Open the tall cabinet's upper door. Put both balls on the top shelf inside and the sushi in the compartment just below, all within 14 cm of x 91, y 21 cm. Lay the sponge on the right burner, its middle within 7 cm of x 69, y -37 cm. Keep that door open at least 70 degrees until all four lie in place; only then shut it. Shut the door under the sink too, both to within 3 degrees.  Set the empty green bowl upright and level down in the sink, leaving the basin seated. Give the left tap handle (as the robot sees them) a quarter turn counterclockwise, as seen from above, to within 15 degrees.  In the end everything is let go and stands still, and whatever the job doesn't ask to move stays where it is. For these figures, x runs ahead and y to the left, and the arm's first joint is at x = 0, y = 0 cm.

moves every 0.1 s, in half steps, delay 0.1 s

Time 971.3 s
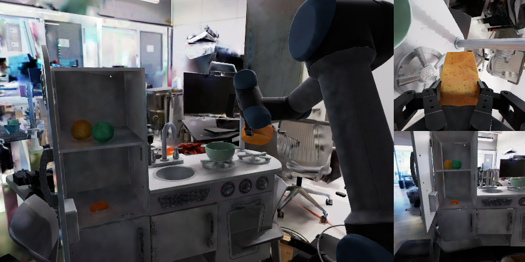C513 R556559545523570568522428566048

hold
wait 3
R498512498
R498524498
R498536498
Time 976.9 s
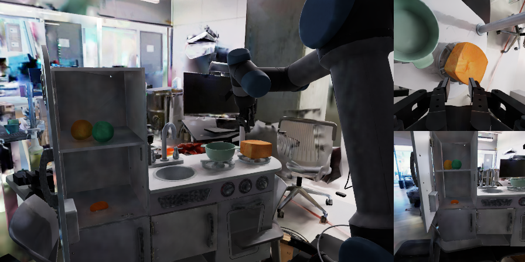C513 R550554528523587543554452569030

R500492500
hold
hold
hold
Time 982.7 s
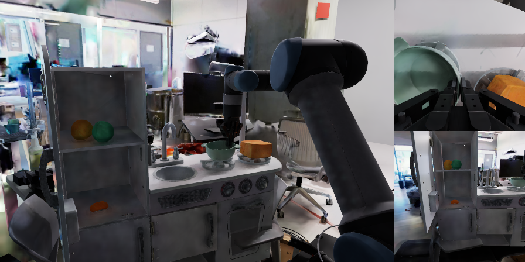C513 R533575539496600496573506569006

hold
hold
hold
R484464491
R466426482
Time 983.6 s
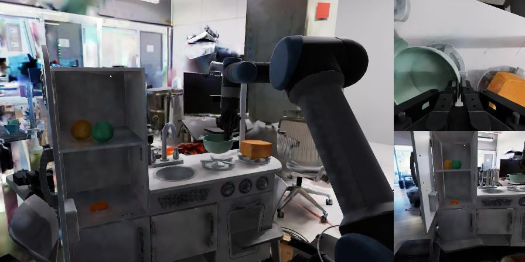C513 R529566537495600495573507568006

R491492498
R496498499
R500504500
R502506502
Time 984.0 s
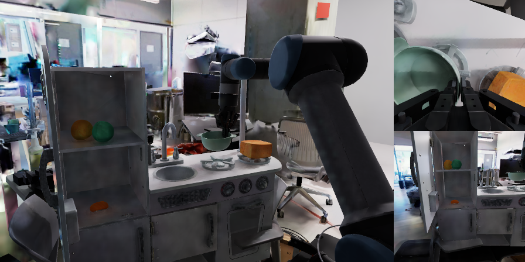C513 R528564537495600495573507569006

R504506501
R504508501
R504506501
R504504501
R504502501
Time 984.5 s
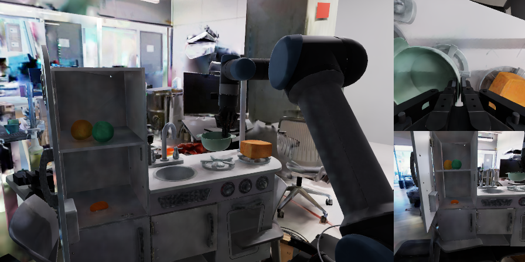C513 R528565537495600496572506569006

hold
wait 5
R447514478
R338544424498500502494
R236576363
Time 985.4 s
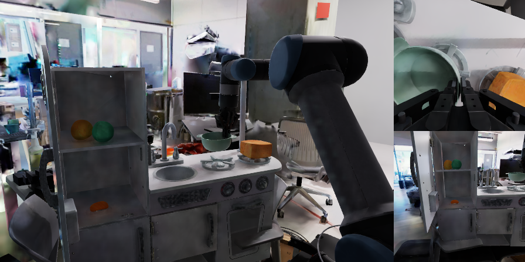C513 R526566536495600496573506568006

R259572373
R315560398
R342558403496500501494
R395546433
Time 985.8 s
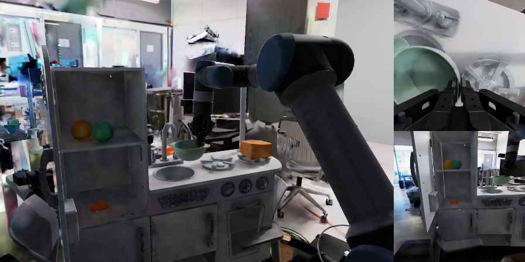C513 R499572522494600496573507568006

R427538451
R455530470
R474524483
R485522489
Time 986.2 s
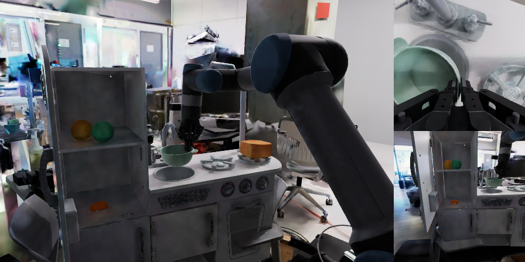C513 R491574517494600495573508568006

R491520494
R493518495
R495514497
R498508498
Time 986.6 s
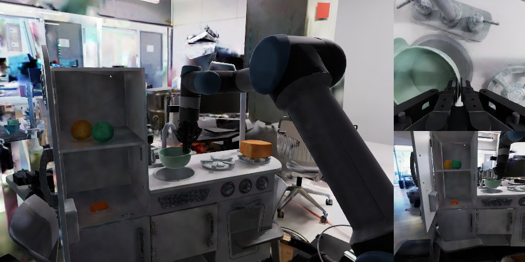C513 R489576516494600494573508568006

R500504500
hold
R502498502
R502496502
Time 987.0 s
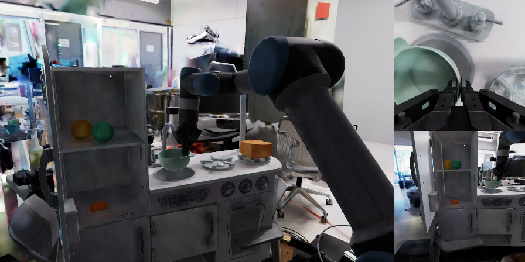C513 R489577516494600494573508568006

R502496502
R502496502
R502496502
R502496502
R502496502
R502496502
R502496502
R502496500
R500496500
hold
R500496500
R500496500
R500496500
R500508500
R500520500
R500532500
R500542500
R500540500
R500546500
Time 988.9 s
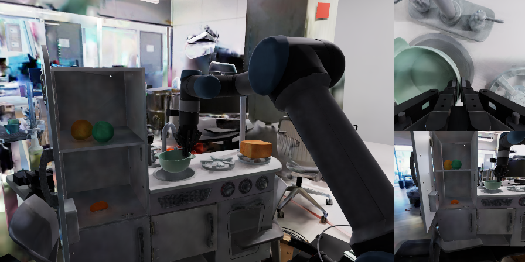C513 R490580516494600495573508568006

R500550500
R500558500
R500564500
R500558500
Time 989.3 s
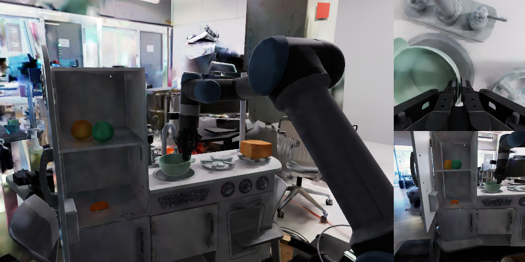C513 R489583516494600495572508568006

R500550500
R500542500
R500536500
R500532498
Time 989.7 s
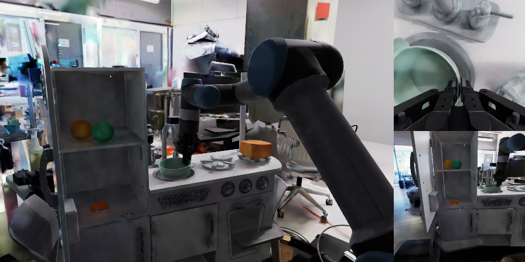C513 R489587516494600495572508568006

R500528498498500498514
R500526498498500498507
R500524498498500498507
R500522498496500501507
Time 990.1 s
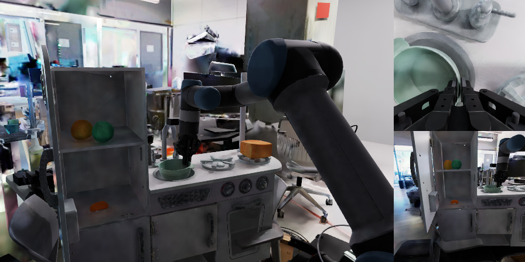C513 R489588516494600495573508568013

R500522498
R500520498
R500516500
R500510500
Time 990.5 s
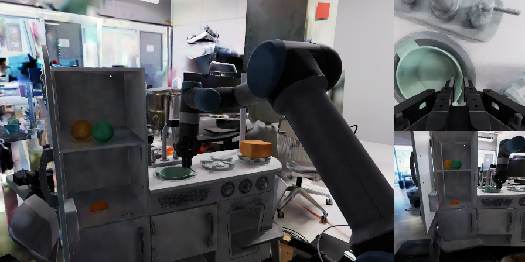C513 R489590516493600494573509568013

R500504500
hold
hold
R500496500
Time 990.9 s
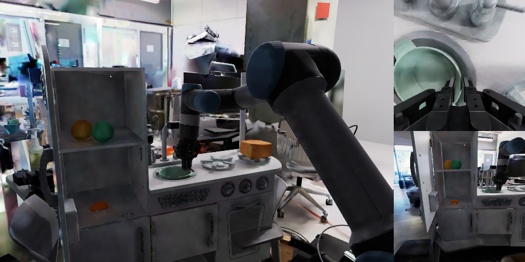C513 R489591516493600493572509568013

R500496500
R498468500502502500500
R494442501500506500500
R482428500499518504500
R467418500500532508500
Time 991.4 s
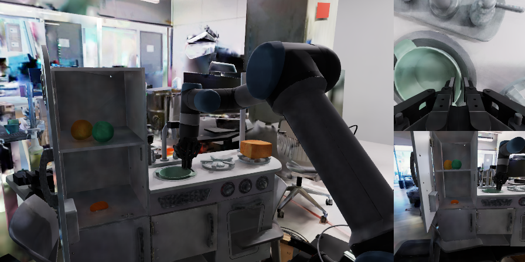C513 R489589516493600493574510567013

R455416497499544515495
R444416497499552516495
R440416496498556519492
R438416496498560519492
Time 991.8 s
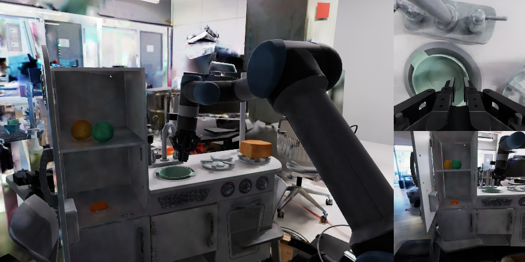C513 R484581516487599493584515552009

R436416496498560519493
R434416495498562519494
R448430496499546515500
R463446497500532510500
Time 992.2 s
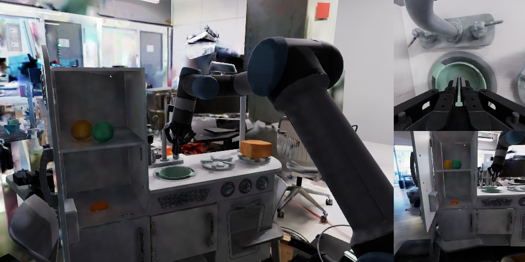C513 R477574515479598495593522529002

R477458496502518508500
R485468497503508505500
R489472498
R493476497
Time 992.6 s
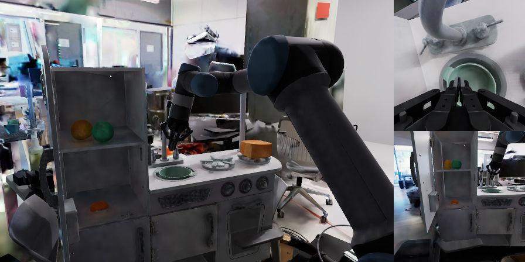C513 R475572515476597497595524522002

R495480497
R497486496
R500492498
hold
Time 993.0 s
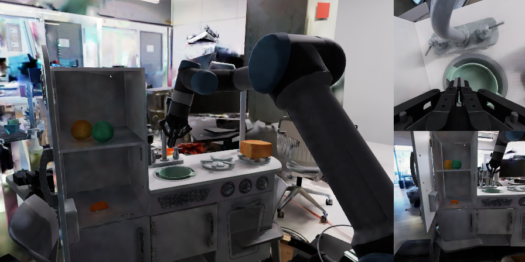C513 R474569515475597498594525522002

hold
R502506500
R502506500
R502506500
R500506500
R500504502
R500504502
R500504502
hold
R500504502
R500504502
R500504502
R500504502
R500504500
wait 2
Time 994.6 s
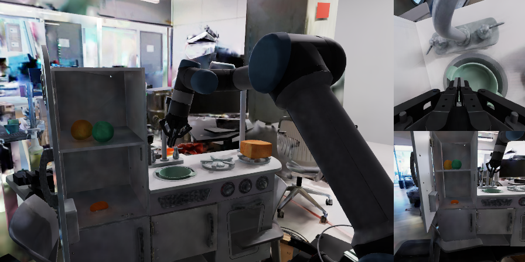C513 R474569515475597498594525522002

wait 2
R498502500500502500498
R495502503500508500498
R487504505500516502498
R479506508501528504498
R469508510501538506498
R462510512500548508498
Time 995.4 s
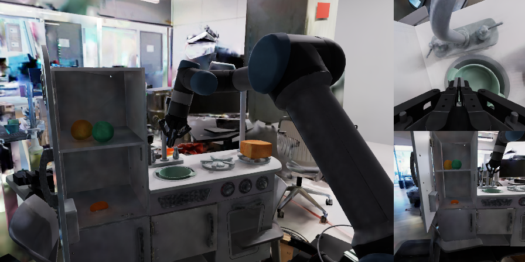C513 R473569516474597501596526514002

R454510513500558510498
R447510512499564515498
R442510514499570516498
R439508512498574521498
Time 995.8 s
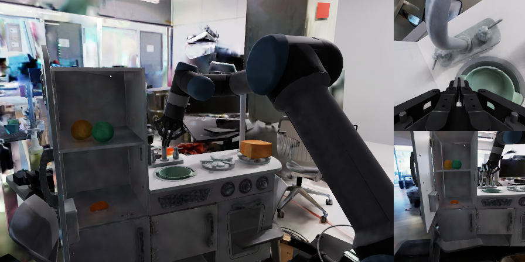C513 R467571518471595507595530491002

R437508511496576523498
R438506508495576525498
R440504506495574525498
R442502503493570528498
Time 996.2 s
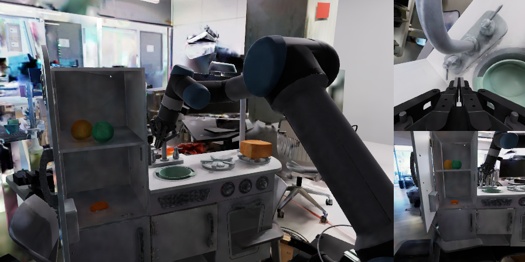C513 R460571520465592517584538461002

R445502501493564528498
R451500500493558526498
R457500498493550524498
R465500499494540520498
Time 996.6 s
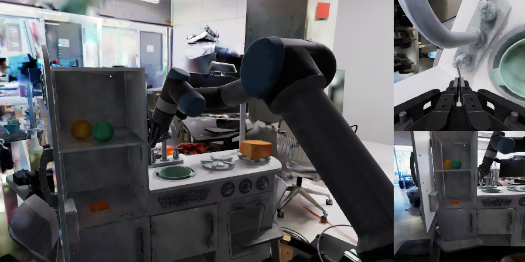C513 R454571520461589524566546440002

R475500497495530515498
R483500497496518509498
R489502496497510505498
R493502497
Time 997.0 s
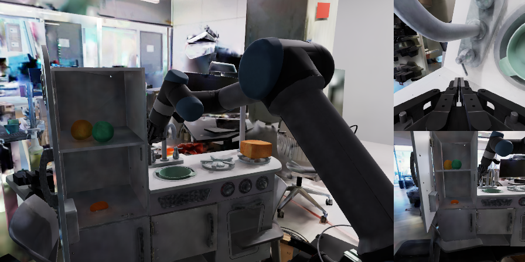C513 R451571520459587527555548432002

R495502497
R497500496
hold
hold
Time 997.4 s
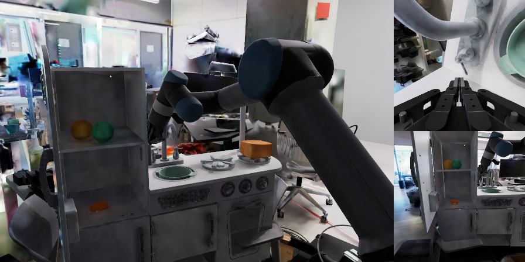C513 R451572520459587527555547431002

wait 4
R495508505
R491518508
R486528511
R482536514
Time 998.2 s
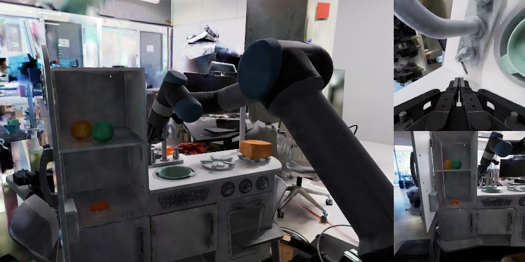C513 R450573520459587527555547431002

R480542514
R478544514
R484534511
R493526507504498499498
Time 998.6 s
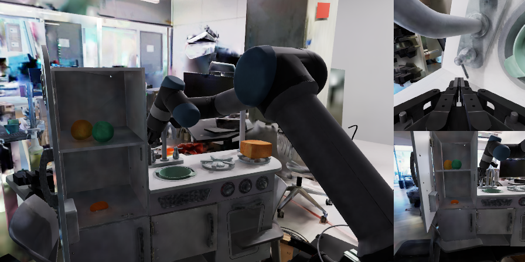C513 R448577522459587527555547431002

R502520502505494497498
R512512498509488496498
R519510492511484494498
R525506491513480491498
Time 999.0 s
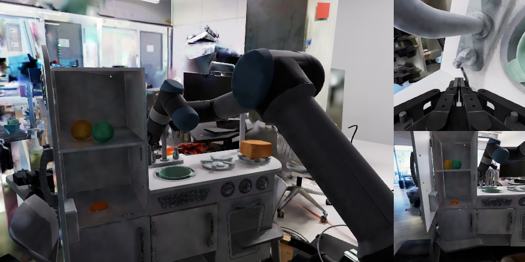C513 R448580521459587528558548434002

R529496492515478491498
R526492495513482493498
R526488499513482493498
R527486501513482493498
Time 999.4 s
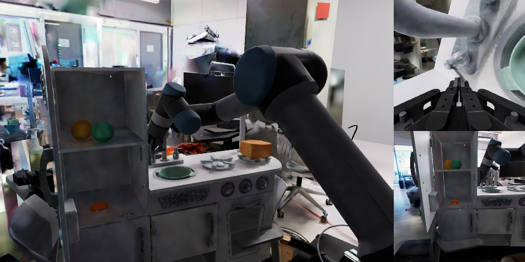C513 R451582520460587528565549442002

R523484502511486494498
R523484504511486494498
R524482506511486494498
R524482506513486493498
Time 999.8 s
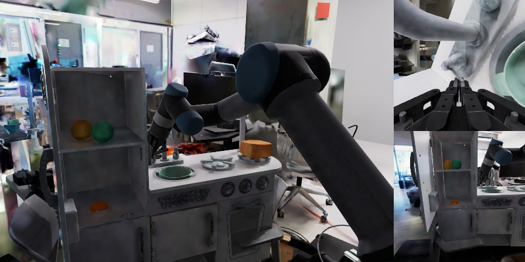C513 R453582520461587529570549448002

R520482506511486494498
R520482508511488494498
R518482509509488496498
R518484509509490496498
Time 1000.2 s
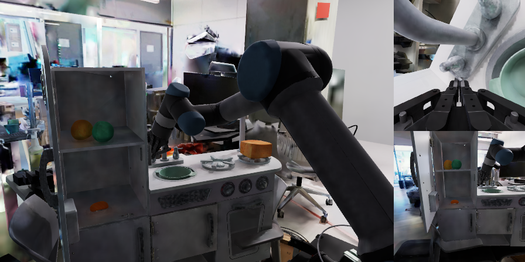C513 R455582520461587530575549455002

R516484509507490496498
R516484509507490496498
R514482509507492496498
R514482507507492496498
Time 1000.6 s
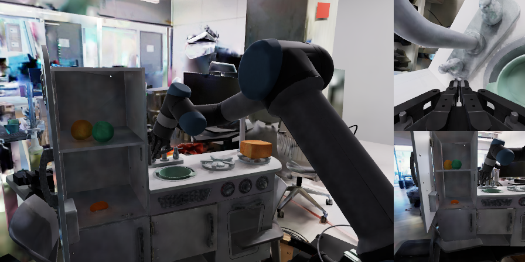C513 R456582521462587530578548459002

R512482508507494496498
R512482508506494499498
R512484508506494499498
R512484510506494499498
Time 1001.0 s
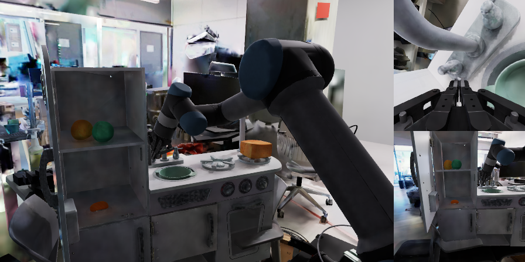C513 R457582521462587531580548463002

R512484508506494499498
R512482508505492497498
R512482508507492496498
R512482508507492496498
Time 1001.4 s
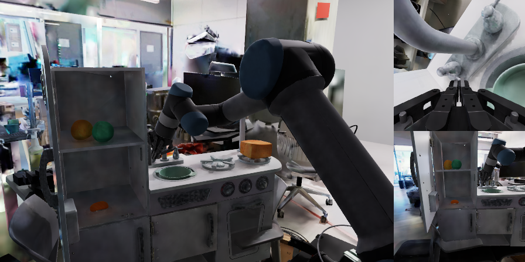C513 R458582521462587531581547466002

R512484508507492496498
R510484508506494499498
R509484506
R507482507
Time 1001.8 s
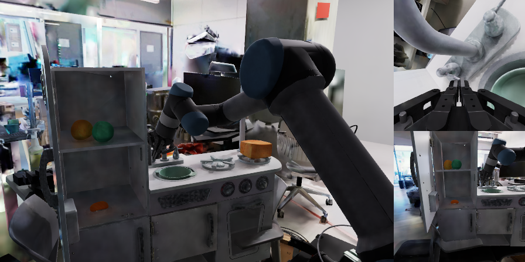C513 R459582522463587532583547470002

R507482505
R505482505
R505484503
R503488504
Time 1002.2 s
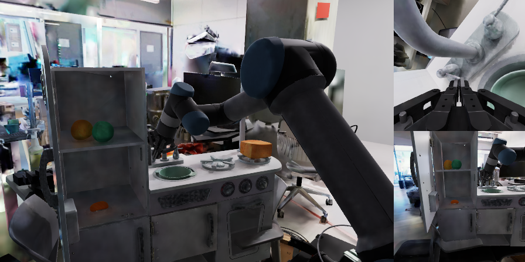C513 R460581522462587532583547471002

R500492502
hold
hold
hold
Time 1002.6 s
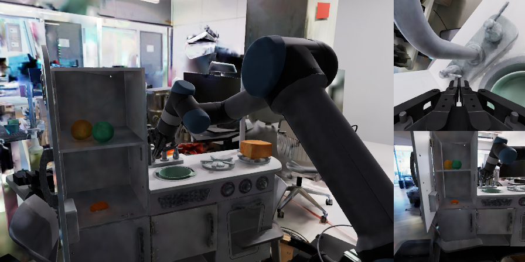C513 R460580523462587533583547471002

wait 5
R500504498
R500504498
R500504498
R500504498
R500504498
R500504498
R500504498
R500504500
R500504500
R511476485502496498498
R520448469504490497498
R534408456509478494498
R545370448515468493498
R552344443519460492498
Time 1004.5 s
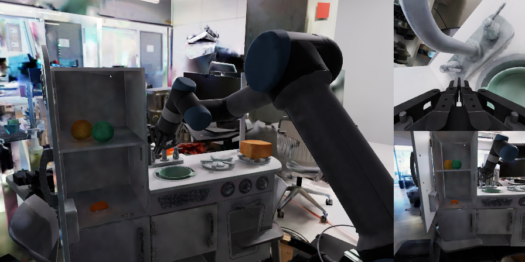C513 R462574519462587532585546476002

R544370457515466495498
R546362454517464495498
R544356453519462492514
R542340445521458492507
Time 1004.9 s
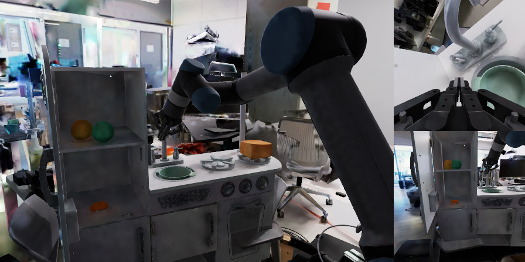C513 R467558513460586532589545493002

R534370456517466493518
R529362451517464495518
R526354446517462493507
R520340439519458492522
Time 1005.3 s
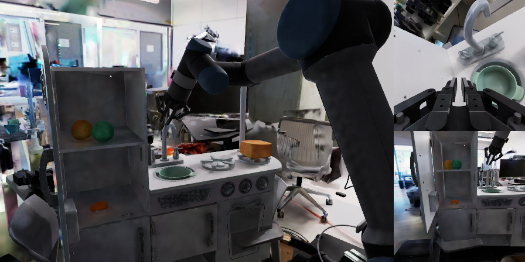C513 R471543507458585531590541511018

R515368450517466495515
R512358447517464495513
R509350443519460494526
R507336433521456492516
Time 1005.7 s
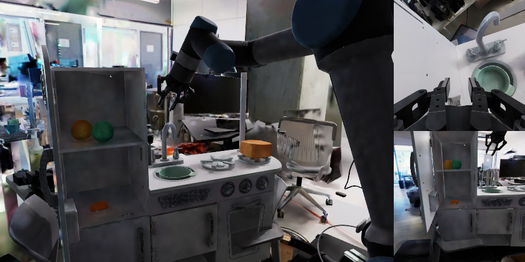C513 R472527500456585530589537527032

R506364446517464495527
R505358442517462495526
R506350438519460494516
R505336432521456494526
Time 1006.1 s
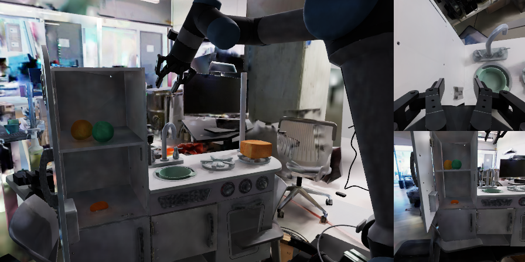C513 R473512494454584528584532544056

R505364442517466495516
R504356438519464494513
R506350436519462494526
R506336429521456492516
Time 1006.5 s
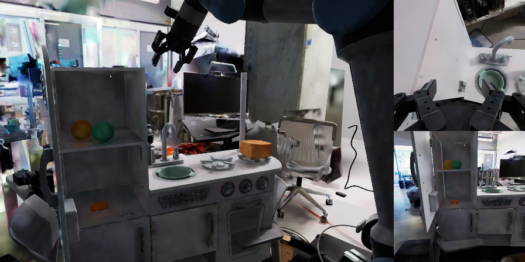C513 R473496487452584526577526559072

R505366442517466495513
R506400456511476496513
R504436471508486498500
R505460483504492501500
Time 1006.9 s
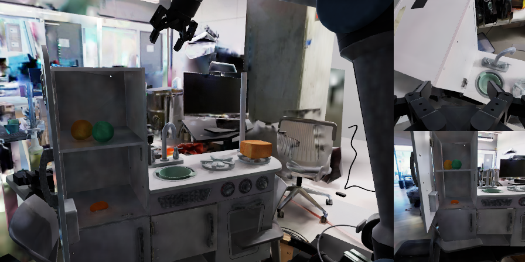C513 R474482481451584525569520570085

R504472489
R502478491
R503482495
R504488497
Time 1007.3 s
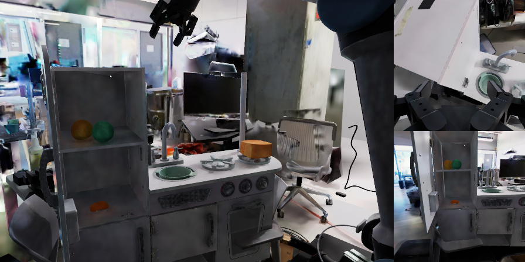C513 R474480480450583524567519572085

R502494500
hold
R501502504
R501504504
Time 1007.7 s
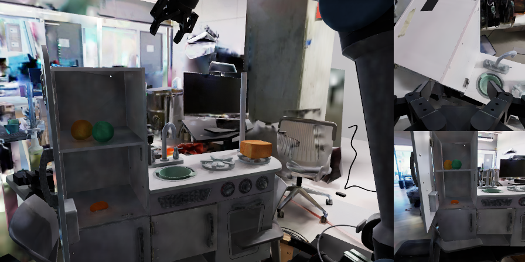C513 R474478480450583525567519572085

R501504504
R500504502
R498504502
R498506502
R498506500
R498506500
R500506500
R500504500
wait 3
R479500488502496498500
R429498453505488497500
R359496397511476494500
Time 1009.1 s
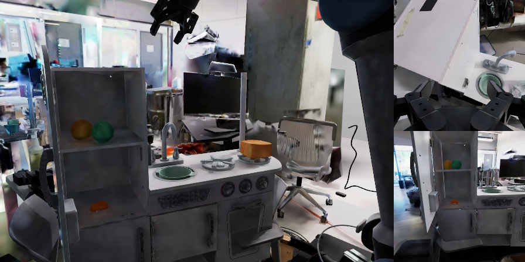C513 R473479479450583525567519572085

R287494330516462491500
R313494348515466493500
R280494295519458492500
R335496339513468495500
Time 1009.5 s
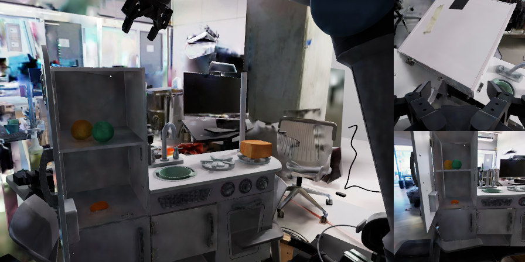C513 R451478462449583523557512582085

R311496289517462495500
R359498336512472498500
R343498295516466497500
R351500283516466499500
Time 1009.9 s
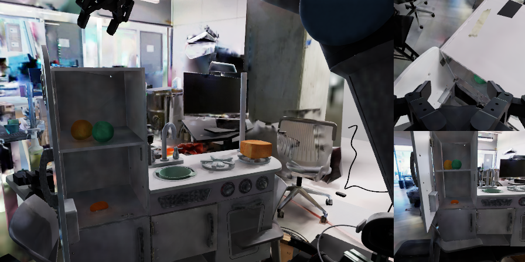C513 R431477439448583521545506589085

R383500323512474500500
R407500351510478500500
R440502404506486499500
R464502442504492499500
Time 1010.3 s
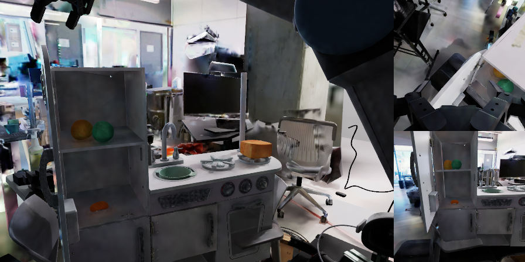C513 R417477419446582519534501594085

R477502468
R487502484
R492502491
R495502497
